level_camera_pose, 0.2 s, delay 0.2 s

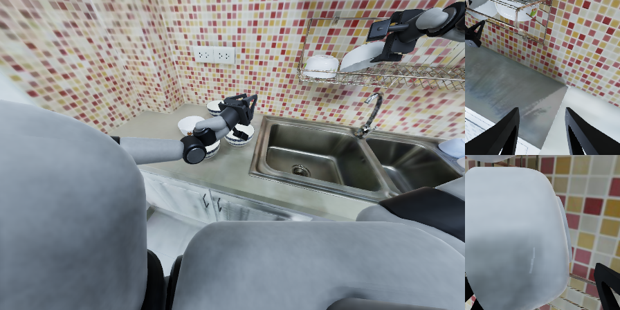R 533 62 613, 8 48 87, 6 -87 48, 84. L 55 170 430, 61 -29 74, -72 18 67, 40. Base. Camera 438, 0 71 70, 100 0 0
R633516403508548587506413548084 L514543357561471574428518567040 B500500500

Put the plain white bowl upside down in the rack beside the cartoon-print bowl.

R632521400507562578506422562090 L514543357561471574428519567041
